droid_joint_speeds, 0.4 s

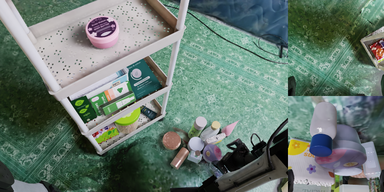R joints -62 114 30 -12 -29 76, 162 -359 87, 38 31 -87, -65 76 -1, 97. L joints 41 90 110 -89 18 36, 269 395 489, 46 -1 -89, 2 -100 2, 98. Camera -35 -34 945, 49 -2 -87, -4 -100 0

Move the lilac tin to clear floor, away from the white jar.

[0.15, 0.25, -0.06, 0.39, -0.03, 0.17, 0.00, 0.00, 0.00, 0.00, 0.00, 0.00, 0.00, 0.00]
